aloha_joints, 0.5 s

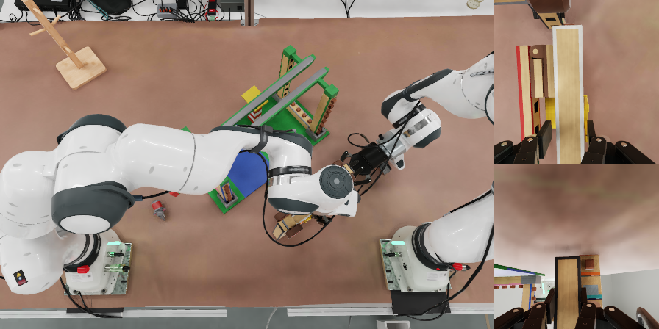R joints 9 19 -2 -152 63 108 9, 215 -288 62, -50 77 -39, -84 -54 1, 32. L joints -64 39 -23 -91 21 128 -37, 107 -173 116, 3 -5 -100, -84 -54 0, 43. Camera -87 15 1036, 35 1 -94, -1 -100 -1
[-1.109, 0.672, -0.402, -1.592, 0.368, 2.236, -0.638, 0.49, 0.152, 0.329, -0.034, -2.653, 1.099, 1.885, 0.157, 0.36]

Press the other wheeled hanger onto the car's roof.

[-1.123, 0.674, -0.384, -1.598, 0.369, 2.262, -0.649, 0.50, 0.152, 0.326, -0.034, -2.654, 1.097, 1.885, 0.157, 0.00]
